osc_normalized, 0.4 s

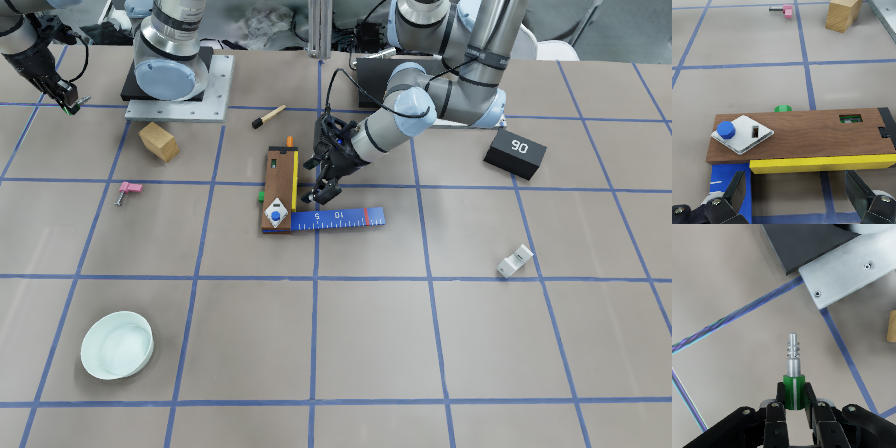R 178 -566 101, -6 3 -100, 45 89 0, 20. L 352 -29 58, -1 -66 -76, -100 3 -1, 87. Camera 891 -2 803, -51 5 -86, 1 100 5

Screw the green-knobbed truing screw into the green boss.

[0.000, 0.000, 0.000, 0.000, 0.000, 0.000, 1.00, -0.001, 0.001, -0.003, 0.003, -0.006, -0.003, -0.99]
